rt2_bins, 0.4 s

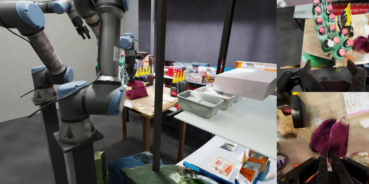R 532 4 134, 8 0 -100, -10 -100 -1, 9. L 371 368 419, 47 -2 -88, 2 -100 4, 87. Camera -199 -958 405, 61 74 -30, 77 -64 0

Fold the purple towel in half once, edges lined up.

0 133 162 87 128 135 137 254 128 128 128 128 128 128 1
